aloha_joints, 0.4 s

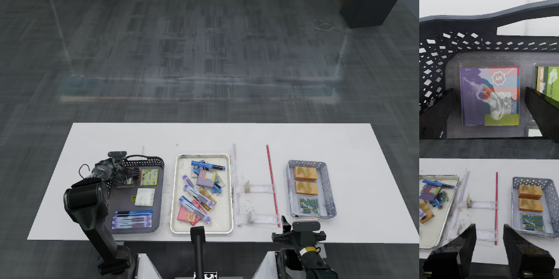R joints -2 1 -26 5 65 -5, 108 -283 213, 81 3 -59, 2 -100 -3, 38. L joints 14 110 -56 -12 26 19, 364 370 28, 25 2 -97, 5 -100 -1, 95. Camera -84 -18 1031, 54 0 -84, -1 -100 -1
[0.236, 1.913, -0.975, -0.212, 0.459, 0.325, 0.98, -0.036, 0.012, -0.460, 0.089, 1.141, -0.083, 0.39]

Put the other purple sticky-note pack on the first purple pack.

[0.206, 1.847, -1.006, -0.167, 0.562, 0.255, 1.00, -0.036, 0.012, -0.460, 0.089, 1.141, -0.083, 0.39]
